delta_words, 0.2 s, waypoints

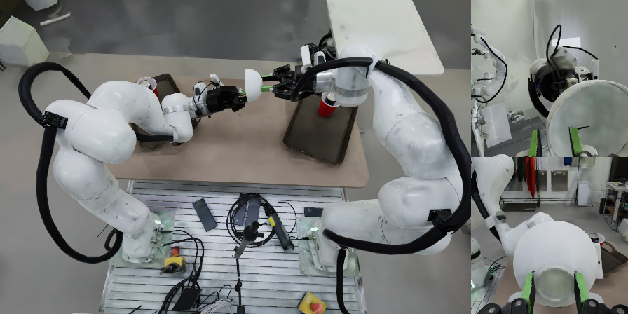R 115 691 625, -98 18 5, 5 0 100, 42. L 62 753 626, 91 -41 -3, -41 -91 2, 30. Camera 1062, 2 90 44, 100 -2 0

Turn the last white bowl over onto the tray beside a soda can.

R right 31 up 1 near 3 tipnear 2 cw 2 tipright 3 close 40 L left 35 down 11 tipaway 0 open 1
